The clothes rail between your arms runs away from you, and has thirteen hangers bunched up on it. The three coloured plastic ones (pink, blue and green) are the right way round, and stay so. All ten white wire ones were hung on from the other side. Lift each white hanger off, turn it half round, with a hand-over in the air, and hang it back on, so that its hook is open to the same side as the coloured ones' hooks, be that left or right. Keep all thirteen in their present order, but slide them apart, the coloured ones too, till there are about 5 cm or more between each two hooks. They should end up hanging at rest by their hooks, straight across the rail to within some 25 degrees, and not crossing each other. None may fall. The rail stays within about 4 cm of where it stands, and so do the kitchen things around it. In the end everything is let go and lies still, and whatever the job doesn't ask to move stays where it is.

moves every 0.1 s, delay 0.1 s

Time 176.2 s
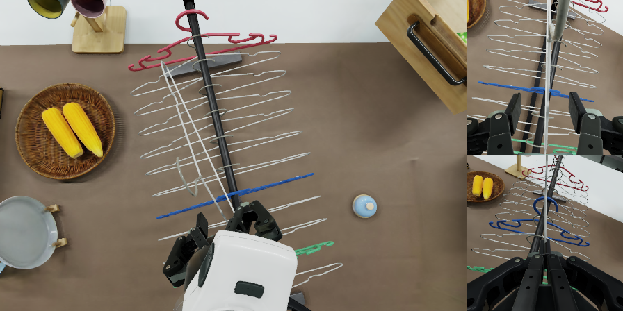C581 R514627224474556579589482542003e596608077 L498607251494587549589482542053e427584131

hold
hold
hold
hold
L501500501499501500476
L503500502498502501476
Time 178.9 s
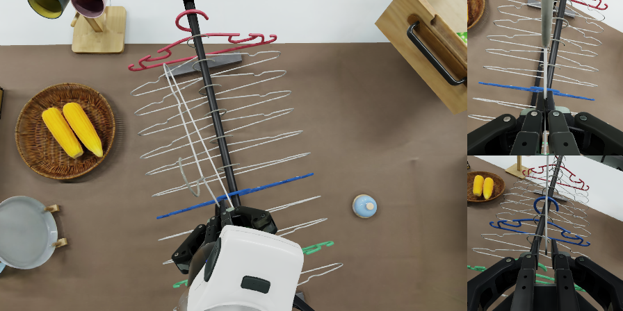C581 R514627224473557578589483543020e596608077 L499607252494587548590484541003e427583134

L498501500
R502495493 L496499506
R503490486 L493496513
R509485481 L483496511500502500496
R514480478 L475495507499504500496
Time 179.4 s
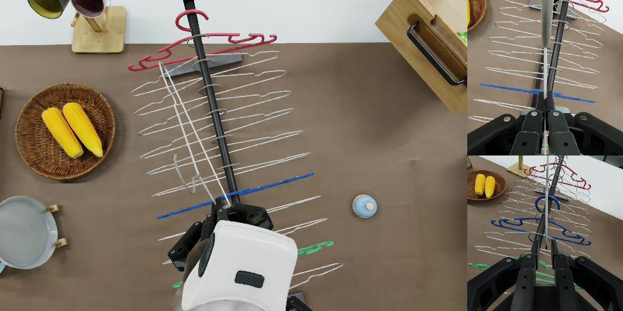C581 R514627222473558577588483544020e598608077 L497607253493587548589484542003e426583133

R526484499501495497500 L463496490497513501496
R537490522500490494500 L454498472496521501496
R546500549497485490508 L449498458496527502496
R547508567494481487508 L447497450497530502496
R541512579492480485508 L449500447497531502496
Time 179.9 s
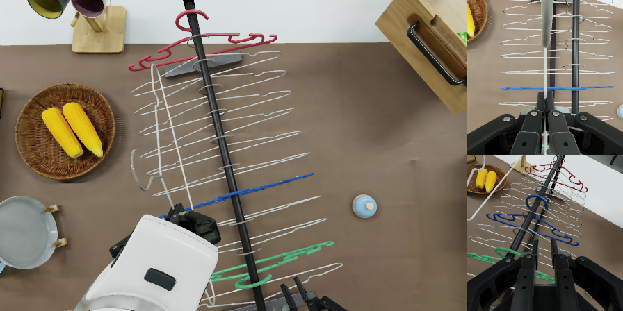C581 R529622228468562572580477555028e605603082 L479604247503591541597488519003e423584121

R534512586491479483500 L452504446495532501496
R527508589491479484500 L457508447495533501496
R524506590489478484500 L461510449494534500496
R522506591488477487500 L467512449495535499496
R522506592488476489500 L472512447495535498496
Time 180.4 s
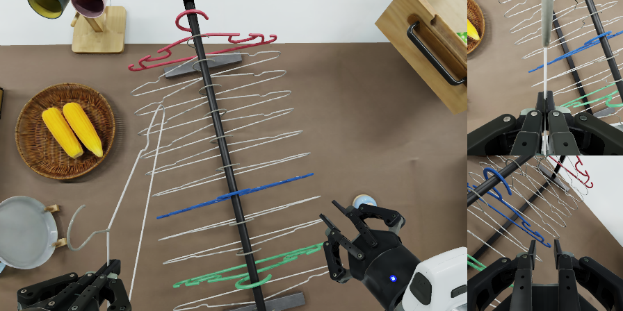C581 R544628254466575556560471575028e608586108 L461603230514593533598491483003e416588104

R519511592488473494500 L476514444495535497496
R516516592488471498500 L479515442496535497496
R512522592489468503500 L481517441496535496496
R510527592489466506500 L483519441496536496496
R508533591491465509500 L485521443496536496496
